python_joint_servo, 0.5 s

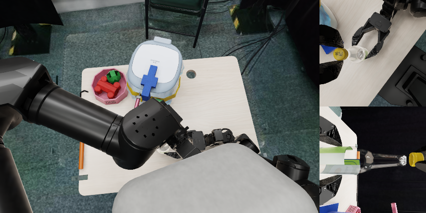R joints -20 -26 73 -43 -47 -60 60, 261 3 73, 0 100 -1, 100 0 0, 61. L joints 81 156 73 -141 14 62 -65, 260 8 238, 0 -1 -100, -57 82 0, 26. Camera 153 33 914, 31 -3 -95, -9 -100 0
right.servo_j([-0.349, -0.450, 1.283, -0.754, -0.819, -1.043, 1.041])
right.gripper.move(0.061)
left.servo_j([1.406, 2.724, 1.277, -2.461, 0.237, 1.077, -1.127])
left.gripper.move(0.026)

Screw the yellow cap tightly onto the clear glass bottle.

right.gripper.move(0.020)
left.servo_j([1.423, 2.727, 1.239, -2.442, 0.218, 1.061, -1.098])
left.gripper.move(0.000)
